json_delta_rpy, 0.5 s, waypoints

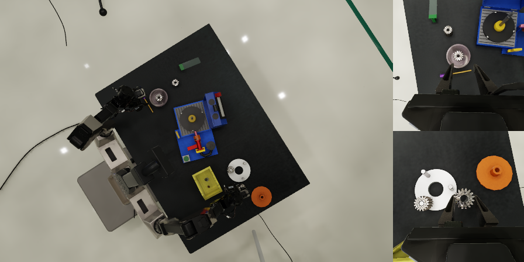R 468 -384 71, 70 -8 -71, -13 -99 -1, 43. L 276 330 172, 67 -12 -74, -18 -98 -1, 50. Camera 382 -31 1459, 3 5 -100, 85 -52 0

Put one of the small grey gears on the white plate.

{"right": {"position": {"x": 47.3, "y": 56.8, "z": 13.4}, "rotation": {"roll": -0.1, "pitch": -6.5, "yaw": 5.0}, "grip": 0.00}, "left": {"position": {"x": 0.2, "y": 0.0, "z": 0.2}, "grip": 0.51}}
